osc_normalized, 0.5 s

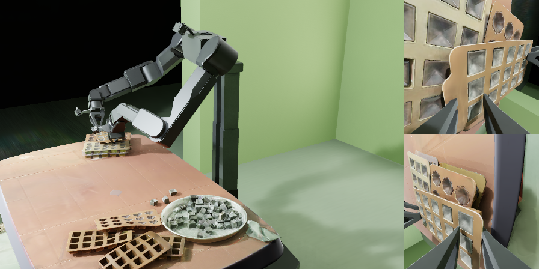R 540 -334 58, 2 65 -76, 7 -76 -65, 28. L 497 -162 60, 10 -64 -76, 6 -76 65, 29. Base. Camera 750 1871 810, -30 -89 -34, -95 32 0

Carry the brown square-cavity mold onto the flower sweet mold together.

[-0.008, -0.097, 0.143, 0.028, 0.009, 0.031, 0.43, -0.038, 0.166, 0.118, 0.022, 0.023, -0.006, 0.43, 0.000, 0.000, 0.000]
